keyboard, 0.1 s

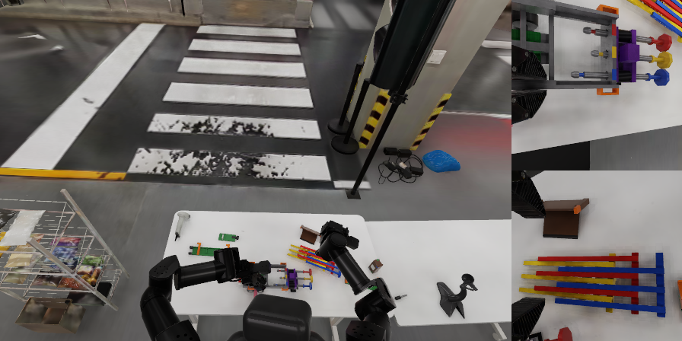R 378 1249 666, -7 97 22, -38 18 -91, 91. L 78 1311 476, 51 86 -1, -2 0 -100, 12. Camera 1398, 2 72 69, 100 -3 0

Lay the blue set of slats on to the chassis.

R> d14 s5 k1 j1 x1 L> x12
